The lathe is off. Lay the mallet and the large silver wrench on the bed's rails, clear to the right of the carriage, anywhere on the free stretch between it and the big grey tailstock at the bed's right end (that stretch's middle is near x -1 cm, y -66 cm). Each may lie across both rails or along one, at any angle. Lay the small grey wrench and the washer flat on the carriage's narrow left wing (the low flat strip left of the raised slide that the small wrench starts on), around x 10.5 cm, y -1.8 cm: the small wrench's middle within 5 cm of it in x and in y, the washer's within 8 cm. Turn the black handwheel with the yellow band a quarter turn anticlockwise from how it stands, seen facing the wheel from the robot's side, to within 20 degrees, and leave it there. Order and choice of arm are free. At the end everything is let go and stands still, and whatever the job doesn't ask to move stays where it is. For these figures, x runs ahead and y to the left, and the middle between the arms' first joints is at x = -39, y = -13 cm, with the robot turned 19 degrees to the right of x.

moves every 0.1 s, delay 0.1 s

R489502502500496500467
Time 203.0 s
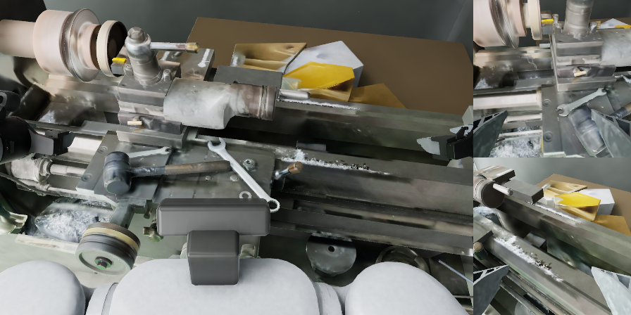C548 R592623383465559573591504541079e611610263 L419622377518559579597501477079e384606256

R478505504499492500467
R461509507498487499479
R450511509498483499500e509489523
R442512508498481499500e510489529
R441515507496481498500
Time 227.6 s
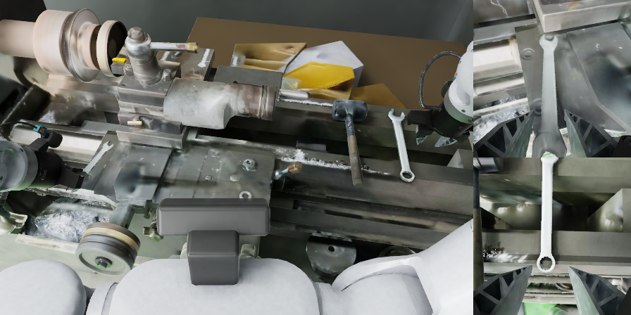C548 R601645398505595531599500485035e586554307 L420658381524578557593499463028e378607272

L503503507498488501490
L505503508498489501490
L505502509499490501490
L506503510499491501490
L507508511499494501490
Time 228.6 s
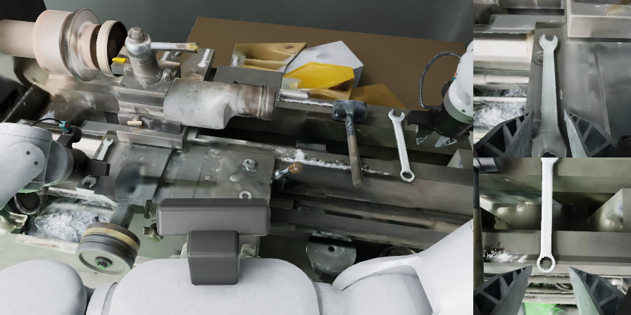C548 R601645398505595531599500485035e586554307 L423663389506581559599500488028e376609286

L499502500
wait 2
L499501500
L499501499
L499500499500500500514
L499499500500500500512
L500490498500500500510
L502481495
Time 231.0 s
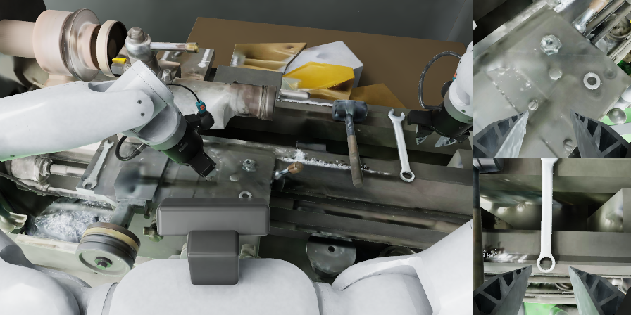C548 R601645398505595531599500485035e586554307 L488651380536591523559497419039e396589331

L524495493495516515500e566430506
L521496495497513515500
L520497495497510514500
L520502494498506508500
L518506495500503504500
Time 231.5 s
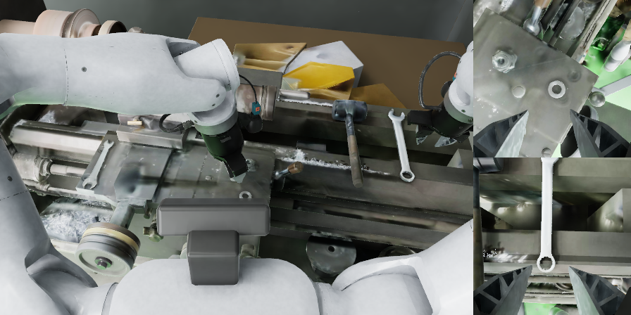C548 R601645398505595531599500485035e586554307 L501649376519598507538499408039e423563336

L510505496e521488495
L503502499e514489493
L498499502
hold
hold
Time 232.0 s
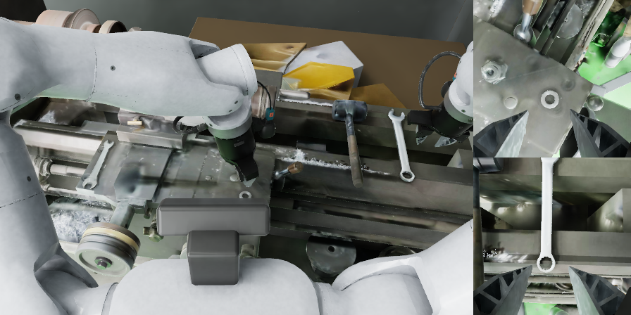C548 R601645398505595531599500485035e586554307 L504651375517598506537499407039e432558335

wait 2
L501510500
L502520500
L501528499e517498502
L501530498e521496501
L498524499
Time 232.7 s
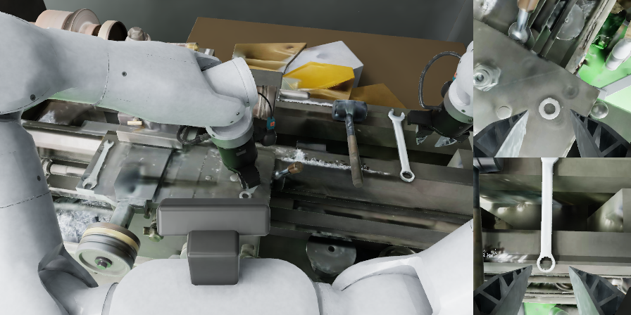C548 R601645398505595531599500485035e586554307 L506658375518598506537499407039e435558336

L498517500
L500512500
L500510499e513496497
L500506499500500501461e512494496
L498503500501500502461
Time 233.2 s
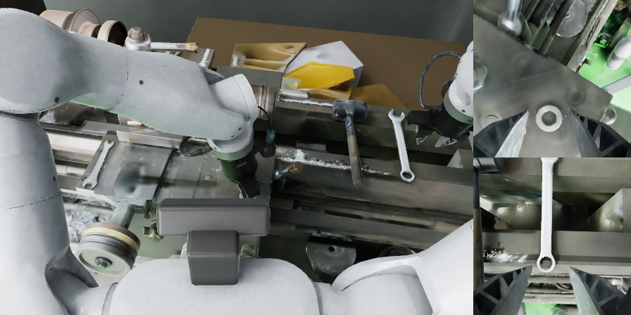C548 R601645398505595531599500485035e586554307 L506665376517598506537500407032e440558337

L498502498500500501475
L499502498500500500476
L499502498499500500476
L499502498499500500476
L499499498
L499497498
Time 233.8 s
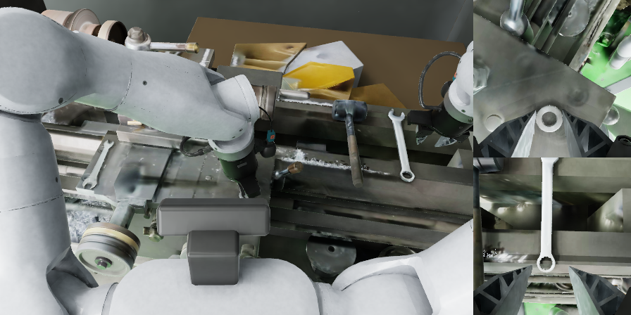C548 R601645398505595531599500485035e586554307 L506665376517598507537501407025e441557336

L499497499
L500498500e504496496
Le504496496
hold
hold
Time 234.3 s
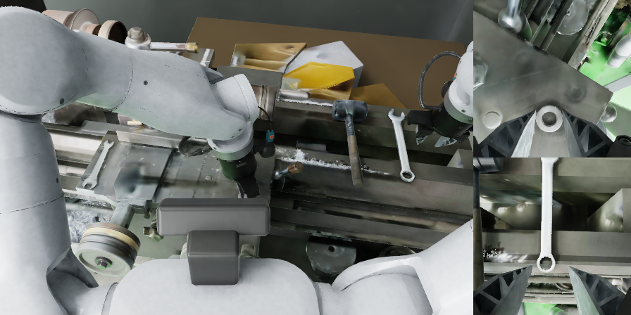C548 R601645398505595531599500485035e586554307 L505664375516598506537500407025e442556335

hold
L498492501
L496485502
L481483508501501500490
L468483513502502499490e478492486
L453487517502503499490e468495485
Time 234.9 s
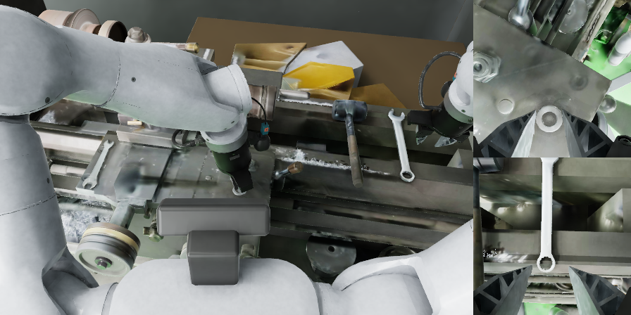C548 R601645398505595531599500485035e586554307 L500660377516598506535500406025e437555333

L446489519502505499490
L444492518501505498490
L444493517501505498490
L443495516500506499490
L443496517500507500490
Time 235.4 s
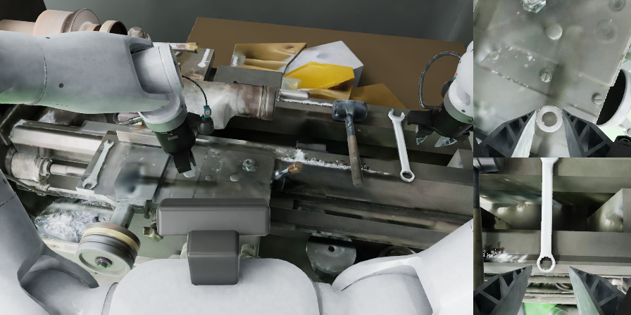C548 R601645398505595531599500485035e586554307 L473656384518598506523502403025e421555326

L442498518500507500490
L442499517500507500490e475513496
L445502515499506500490e477514499
L449505513499506500490
L456510510499506501490
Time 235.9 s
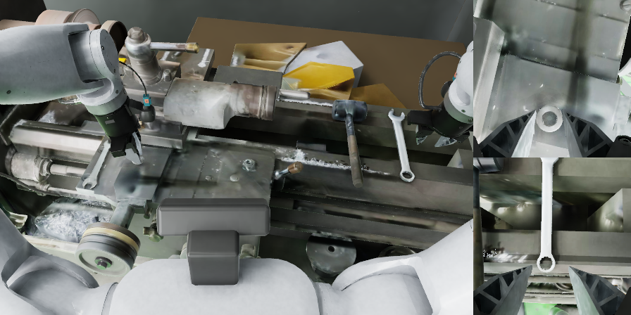C548 R601645398505595531599500485035e586554307 L445655391518598503508502400025e410560324

L462513508499504501490
L476517505
L485520503
L493517501
L496512500
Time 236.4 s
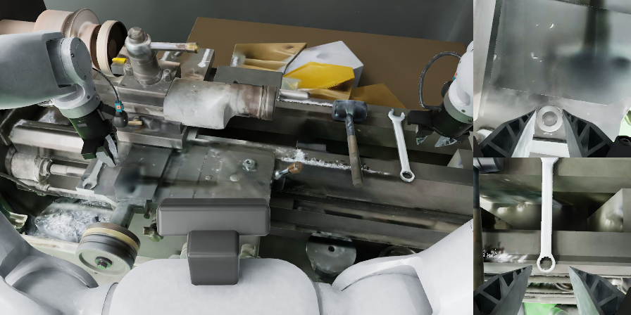C548 R601645398505595531599500485035e586554307 L432662394517598501503501400025e406564326

L499506500
L499503500
hold
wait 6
L500499500500500500514
L500499500500501500511
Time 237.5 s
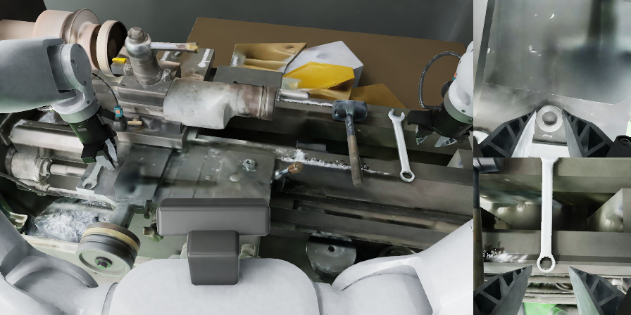C548 R601645398505595531599500485035e586554307 L432664394517598501503500400025e406565326

L500490498500501500509
L500482496
L506475482500501505540
L512474467499502510540
L517475456499504516530
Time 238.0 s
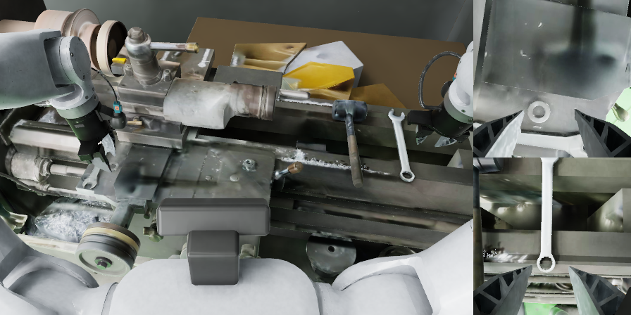C548 R601645398505595531599500485035e586554307 L433658389513599500503500400058e407561322

L516477451499505520511
L517480448500507521500
L517482448501507521500e525476472
L515486447502507521500e524480472
L515490446503508520500
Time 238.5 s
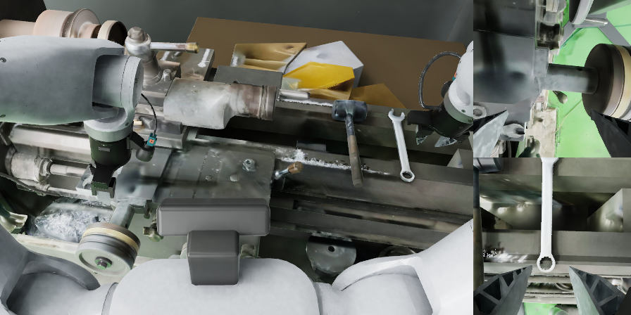C548 R601645398505595531599500485035e586554307 L441649364479598499496498400078e419548309

L510498450503508518500
L506505456504508516500
L501518471502506510500
L497527483501504505500e523496507
L496527491e525497509
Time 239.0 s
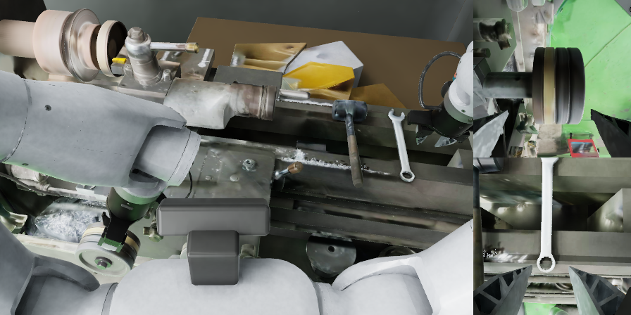C548 R601645398505595531599500485035e586554307 L445652345457590507486501401078e429542303

L494521496
L497512499499500501460
L498505497499500501460e507499502
L499501499499500500460e506498497
L499500500500500500460
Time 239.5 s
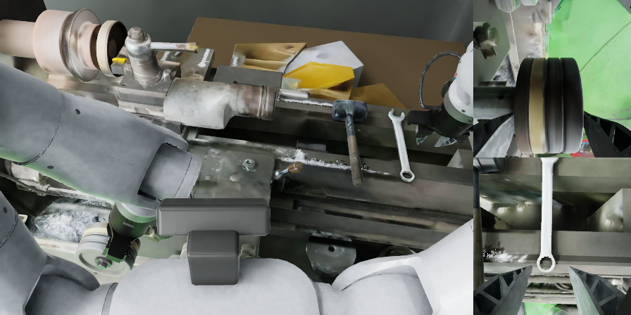C548 R601645398505595531599500485035e586554307 L444659343455589507485500401056e436542307

L499500500500500500460
L499500500500500500460
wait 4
L499500500500500499490
L498500500499500497490
L496499500498500490490e483499481
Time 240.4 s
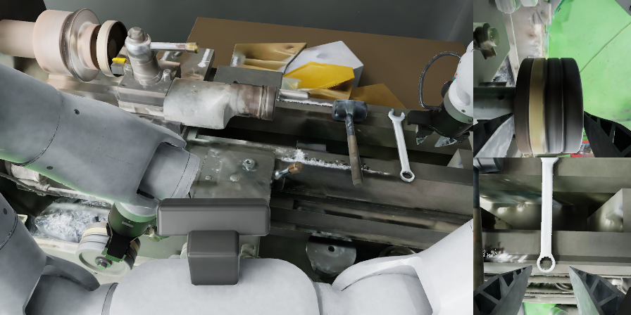C548 R601645398505595531599500485035e586554307 L444659343457590506485500401057e434542305

L495498501498500484490e469502473
L492498501497499479490
L491498501496499475490
L491499501496499473490
L491499502496498473490
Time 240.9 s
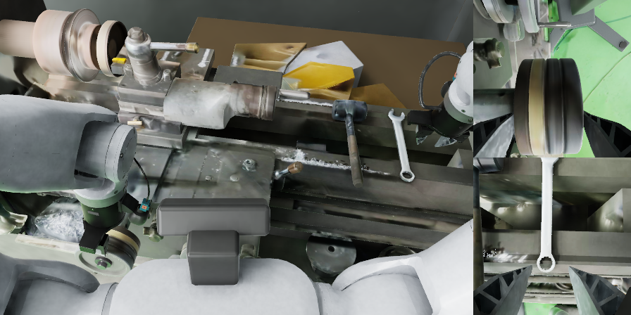C548 R601645398505595531599500485035e586554307 L441658343490599501484499401057e416546292

L491500502496498472490
L491501501496498472490e456537481
L491502501496498473490e462537487
L491503501495498473490
L491504501495499473490
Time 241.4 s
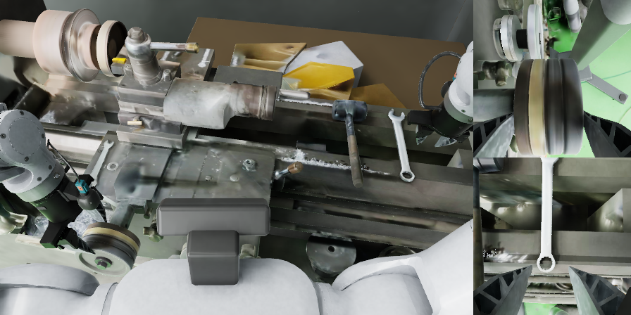C548 R601645398505595531599500485035e586554307 L437659344538593495484501401057e394563283

L492504501494499473490
L492505501494499473490
L492506501495499473490
L492508501495499474490
L493509501495499475490
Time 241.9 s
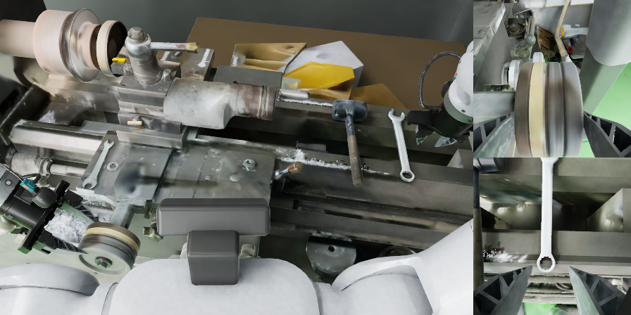C548 R601645398505595531599500485035e586554307 L434661344577563489485501401056e382580285

L494508501496499480490e488535513
L495508501497500484490e492529511
L496506500498500490490
L497505500498500495490
L498503500499500498517
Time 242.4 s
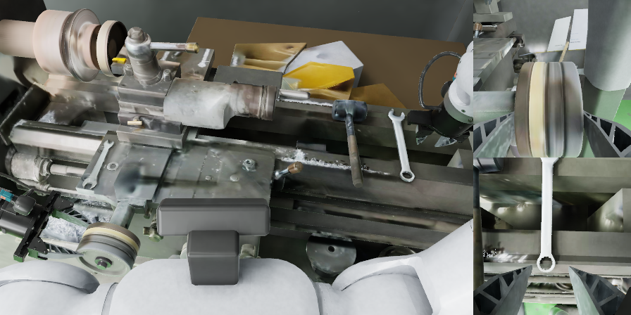C548 R601645398505595531599500485035e586554307 L433663345592536486485501401056e377595290

L498502500500500500517
L499502500500500501514
L500500500
hold
hold
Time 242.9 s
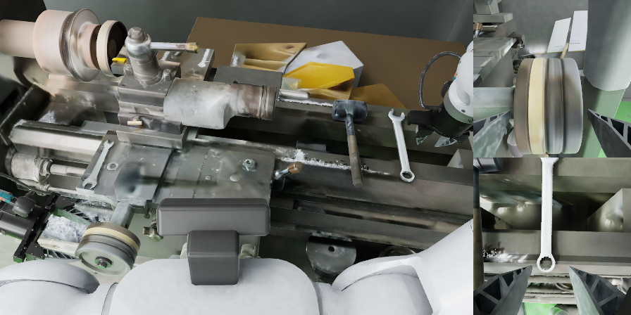C548 R601645398505595531599500485035e586554307 L432664345592536486485500401071e377597290

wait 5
L492497502500500500507
L484494503500500500507
L483491504
L488489503501499502500
L491488500501500511500
L494486500502500518500
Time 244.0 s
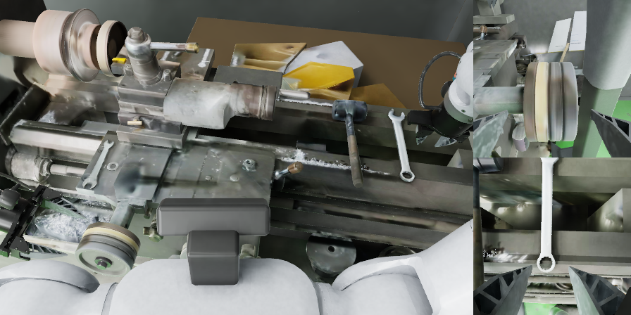C548 R601645398505595531599500485035e586554307 L427660346591539487486501401078e379591290

L496482500503500522500e527436499
L497480499503500524500e535434496
L496478497503501523500
L496475498503501520500
L496477500503501514500
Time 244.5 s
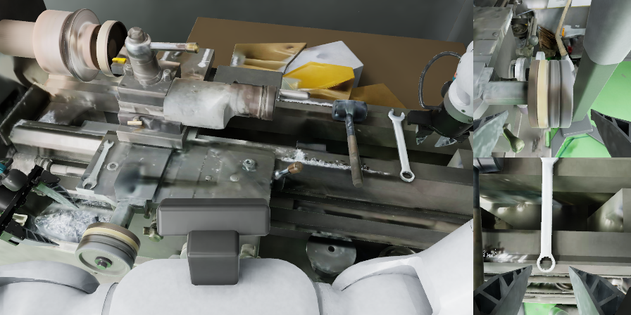C548 R601645398505595531599500485035e586554307 L425650346571570490486499401078e391566288

L496480501503501510500
L497490500501501505500e513487498
L499496499e508492501
hold
hold
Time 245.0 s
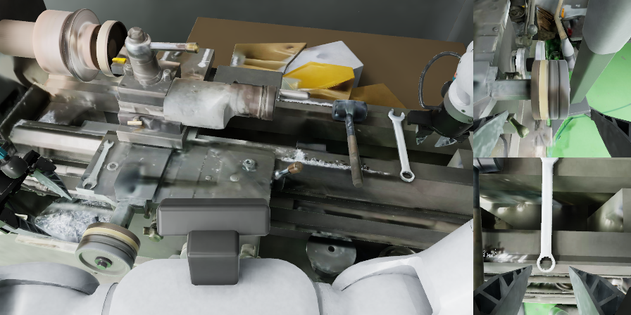C548 R601645398505595531599500485035e586554307 L424644346562578491485500401078e399557285

hold
hold
hold
hold
hold
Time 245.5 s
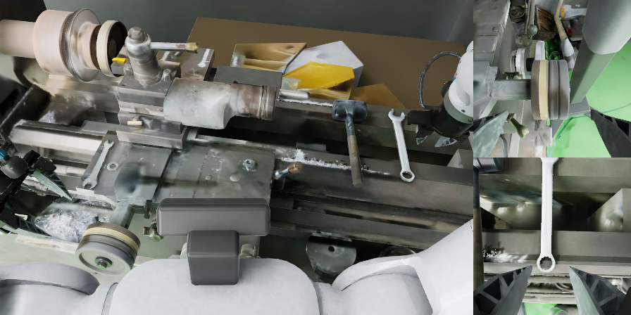C548 R601645398505595531599500485035e586554307 L424644346562578491485500401078e399557285

hold
hold
hold
hold
hold
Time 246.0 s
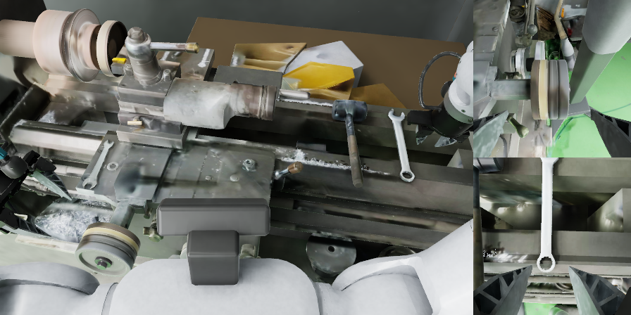C548 R601645398505595531599500485035e586554307 L424644346562578491485500401078e399557285

hold
hold
hold
hold
hold
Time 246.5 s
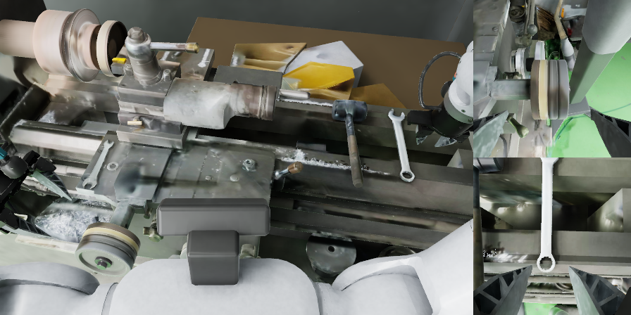C548 R601645398505595531599500485035e586554307 L424644346562578491485500401078e399557285

done
